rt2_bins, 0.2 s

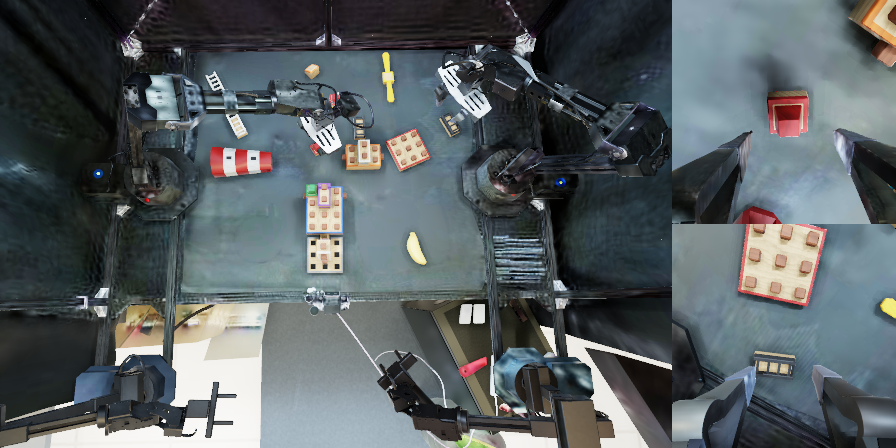R 155 -304 131, 2 5 -100, 81 58 4, 47. L 103 35 51, 0 0 -100, -84 -54 0, 54. Camera -310 -5 1035, 19 -1 -98, -1 -100 1

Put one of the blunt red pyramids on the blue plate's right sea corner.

0 128 128 128 128 128 128 65 127 127 121 128 129 128 43
